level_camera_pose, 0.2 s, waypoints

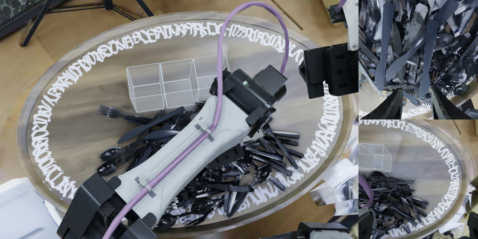R 240 500 263, -10 87 48, 98 0 21, 90. L 49 684 178, -19 98 2, 39 10 -92, 27. Camera 805, 0 95 33, 100 0 0
R560625316490587548598500521090 L512671294481598502539510408027

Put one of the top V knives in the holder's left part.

L512675293477597498534506406026
